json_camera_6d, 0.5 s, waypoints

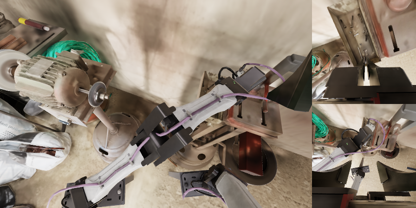R 279 -15 243, 5 -29 96, 99 13 -2, 87. L 297 -17 584, 38 -9 92, 77 58 -26, 5. Camera 1552, 4 -47 -88
{"right": {"position": [0.279, -0.015, 0.243], "rotation": [0.115, -0.949, -0.292, 0.992, 0.126, -0.016], "gripper": 0.087}, "left": {"position": [0.297, -0.017, 0.584], "rotation": [0.506, -0.813, -0.288, 0.774, 0.575, -0.263], "gripper": 0.005}}

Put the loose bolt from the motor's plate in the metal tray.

{"right": {"position": [0.279, -0.015, 0.243], "rotation": [0.114, -0.950, -0.291, 0.992, 0.124, -0.015], "gripper": 0.087}, "left": {"position": [0.298, 0.008, 0.643], "rotation": [0.510, -0.812, -0.284, 0.775, 0.577, -0.258], "gripper": 0.000}}
